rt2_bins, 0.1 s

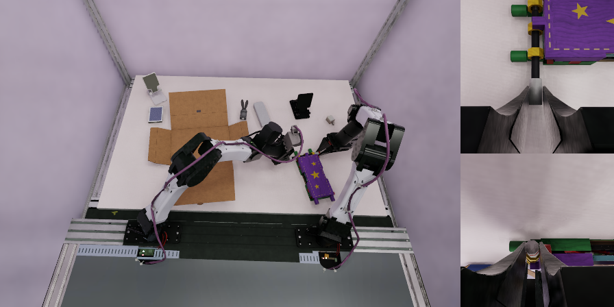R 347 -344 20, -10 31 -95, -96 -29 0, 14. L 313 -201 30, 17 -84 -51, -98 -21 3, 15. Camera -187 29 930, 49 1 -87, 3 -100 0

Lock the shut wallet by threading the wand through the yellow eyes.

0 128 128 128 128 128 128 255 128 127 128 128 127 128 255
